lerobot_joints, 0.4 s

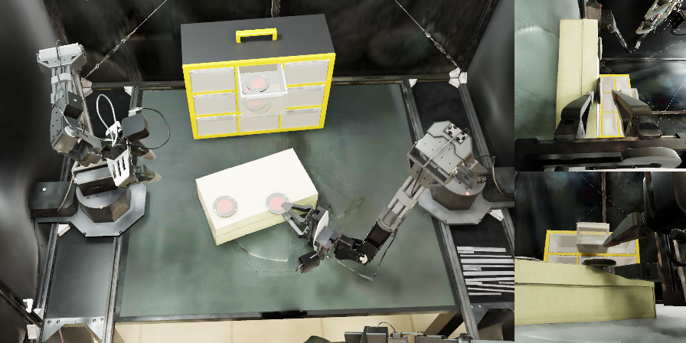R joints 37 33 27 -106 80 61, -88 -1 104, 57 82 -2, 0 2 100, 42. L joints -77 -51 42 47 97 -83, -58 303 268, 15 -69 -71, 97 23 -1, 61. Camera -747 101 1264, 56 -3 -83, -4 -100 0
{"right_j1.pos": 37.0, "right_j2.pos": 33.2, "right_j3.pos": 27.4, "right_j4.pos": -106.1, "right_j5.pos": 80.1, "right_j6.pos": 60.6, "right_grip.pos": 70, "left_j1.pos": -76.7, "left_j2.pos": -51.2, "left_j3.pos": 42.5, "left_j4.pos": 46.8, "left_j5.pos": 96.8, "left_j6.pos": -83.4, "left_grip.pos": 100}

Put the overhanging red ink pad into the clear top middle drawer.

{"right_j1.pos": 36.0, "right_j2.pos": 35.0, "right_j3.pos": 26.2, "right_j4.pos": -107.0, "right_j5.pos": 80.9, "right_j6.pos": 61.4, "right_grip.pos": 70, "left_j1.pos": -76.7, "left_j2.pos": -51.2, "left_j3.pos": 42.5, "left_j4.pos": 46.8, "left_j5.pos": 96.8, "left_j6.pos": -83.4, "left_grip.pos": 100}
